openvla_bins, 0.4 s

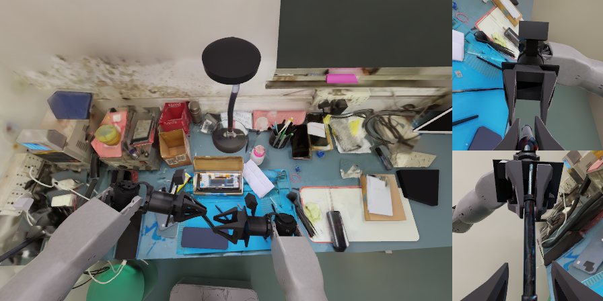R -27 219 538, -99 -10 -11, -7 -36 93, 39. L -68 173 518, 95 26 20, 11 33 -94, 14. Base. Head 0 63. Camera 760, 0 -43 -90

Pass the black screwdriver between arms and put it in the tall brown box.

167 135 148 129 161 109 89 115 110 122 126 123 126 0 128 128 128 128 128
